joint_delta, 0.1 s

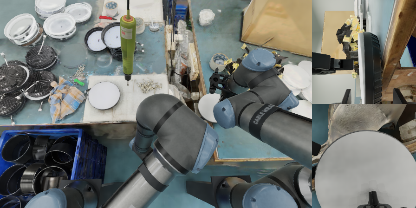R joints -69 -87 -137 -46 90 -50, 384 -299 51, 0 0 -100, 94 -34 0, 0. L joints -136 -162 -121 101 91 90, 314 -209 9, 71 -71 -4, -3 3 -100, 56. Camera 86 14 718, 41 -2 -91, -2 -100 1

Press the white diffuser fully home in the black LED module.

R503490495514498505501 L502475518528498499499
